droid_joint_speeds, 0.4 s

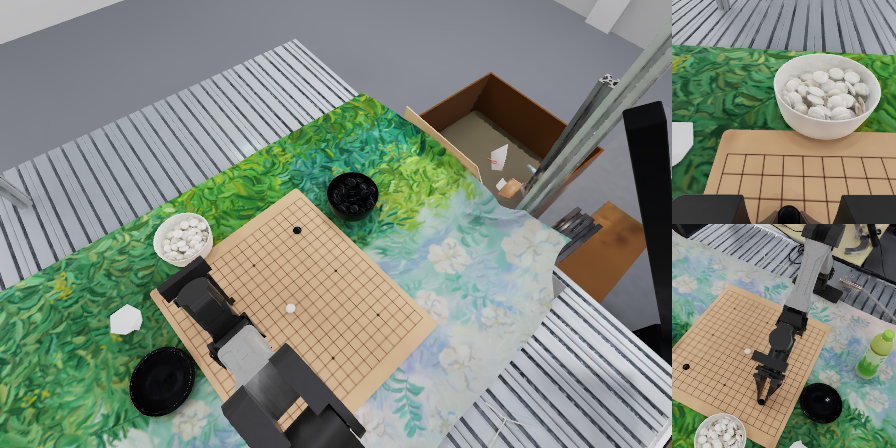R joints 8 120 64 25 1 1, 520 74 30, 85 11 -52, 12 -99 -1, 18. Camera 150 -2 805, 39 -30 -87, -61 -79 0

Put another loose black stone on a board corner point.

[-0.01, 0.01, 0.00, 0.02, -0.03, 0.01, 0.79]
